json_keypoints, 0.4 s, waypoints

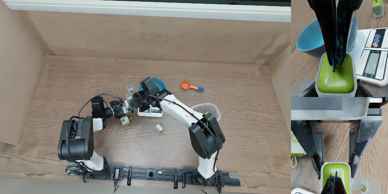R 338 128 144, 8 69 -72, 81 38 45, 3. L 349 153 106, 54 -78 -31, -80 -37 -46, 33. Camera -18 32 928, 46 3 -89, 5 -100 0
{"right": {"points": [329.4, 44.9, 230.4, 329.2, 123.7, 139.2, 347.7, 132.4, 149.6]}, "left": {"points": [284.7, 247.0, 143.1, 327.7, 143.1, 93.6, 370.8, 162.8, 118.5]}}

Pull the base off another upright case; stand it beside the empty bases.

{"right": {"points": [329.7, 44.8, 232.7, 331.2, 124.8, 142.7, 347.3, 132.4, 151.9]}, "left": {"points": [285.0, 245.5, 142.0, 342.2, 148.5, 99.4, 358.3, 156.0, 108.5]}}
